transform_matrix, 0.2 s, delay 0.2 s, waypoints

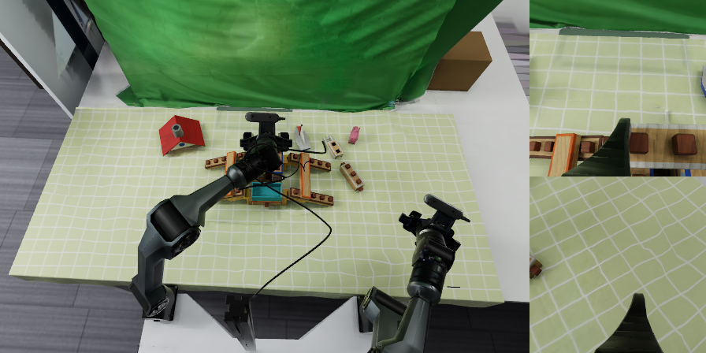R 213 -420 172, 58 -35 -74, -49 -87 3, 56. L 449 21 191, 72 4 -70, 5 -100 0, 77. Camera -83 -6 977, 45 3 -89, 5 -100 0
right matrix: 0.652 -0.490 0.579 0.213 -0.342 -0.871 -0.352 -0.420 0.677 0.032 -0.736 0.172; gripper: 0.056
left matrix: 0.695 0.047 0.717 0.449 0.031 -0.999 0.036 0.021 0.718 -0.003 -0.696 0.191; gripper: 0.077

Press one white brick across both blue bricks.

right matrix: 0.653 -0.491 0.577 0.213 -0.343 -0.871 -0.352 -0.419 0.675 0.032 -0.737 0.172; gripper: 0.057
left matrix: 0.706 0.039 0.707 0.452 0.026 -0.999 0.029 0.015 0.708 -0.002 -0.706 0.178; gripper: 0.036
